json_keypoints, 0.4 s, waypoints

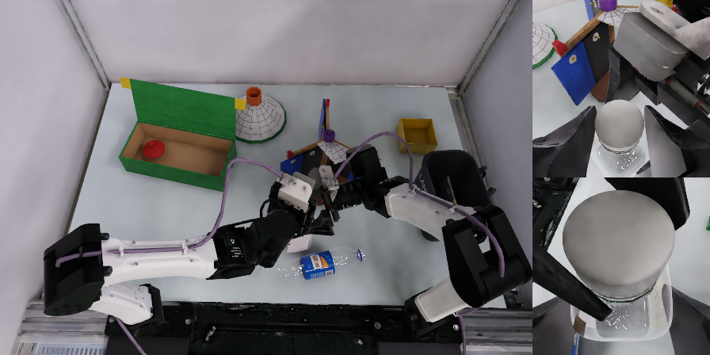R 221 -36 136, -19 94 -28, 98 20 0, 77. L 225 -35 226, 87 -45 -19, -46 -89 -2, 41. Camera -180 27 983, 51 2 -86, 2 -100 -1
{"right": {"points": [243.8, -149.2, 169.0, 173.4, -45.7, 135.8, 268.8, -26.5, 136.1]}, "left": {"points": [120.0, 18.4, 249.0, 210.9, -62.4, 225.7, 239.1, -7.9, 227.1]}}

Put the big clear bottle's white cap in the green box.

{"right": {"points": [243.7, -149.5, 168.8, 193.1, -42.0, 135.6, 249.5, -30.8, 135.7]}, "left": {"points": [118.0, 21.0, 257.2, 219.3, -41.0, 237.2, 228.3, -23.2, 237.4]}}
